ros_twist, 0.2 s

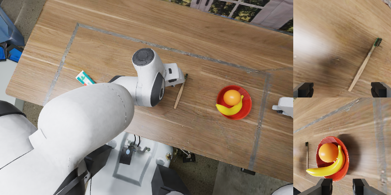R 537 -486 163, 0 53 -85, 0 -85 -53, 26. L 484 -19 101, 0 -31 -95, 48 -83 28, 77. Camera 291 -10 865, 16 5 -99, 34 -94 0

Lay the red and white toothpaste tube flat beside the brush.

right_twist: {linear: {x: 0.000, y: 0.001, z: 0.003}, angular: {x: 0.00, y: 0.00, z: 0.00}}
right_gripper: {position: 0.025}
left_twist: {linear: {x: -0.075, y: 0.253, z: -0.006}, angular: {x: 0.27, y: 0.14, z: 0.57}}
left_gripper: {position: 0.078}
